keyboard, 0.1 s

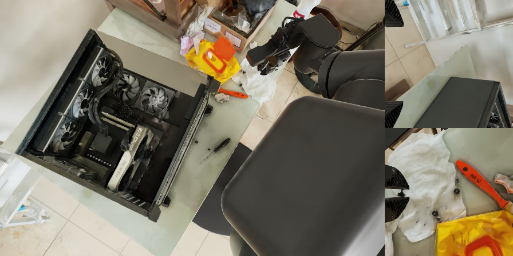R 282 847 411, -6 100 -2, -47 -1 88, 12. L -352 632 -365, -37 58 72, 89 0 46, 105. Camera 897, 0 98 20, 100 0 0

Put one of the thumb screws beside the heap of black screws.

R> a6 r1 s10 q4 j1 x12
